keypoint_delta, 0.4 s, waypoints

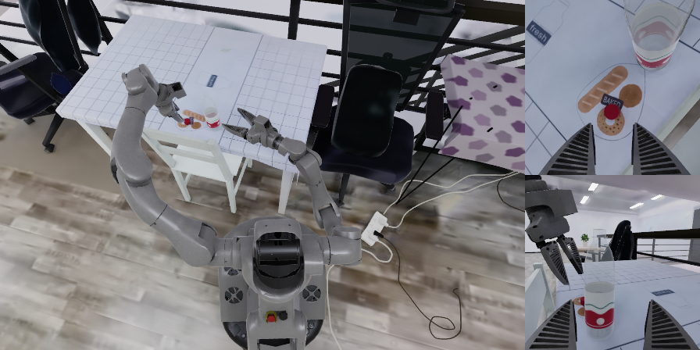R -140 939 785, -80 10 60, 60 -2 80, 94. L -381 957 820, 8 94 34, 42 27 -86, 51. Camera 1053, -1 88 47, 100 1 0

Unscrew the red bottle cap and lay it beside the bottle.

R504501499497502496502502503 L501495501501501500499496508
